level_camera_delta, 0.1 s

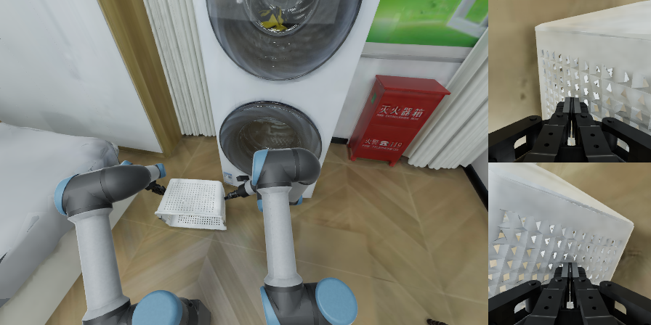R -126 1054 698, -80 60 2, 52 67 53, 1. L -486 1053 721, 61 79 -11, 72 -61 -32, 1. Camera 1231, -2 73 68, 100 3 0

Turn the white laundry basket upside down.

R475476522528495498499 L481470512529495498499
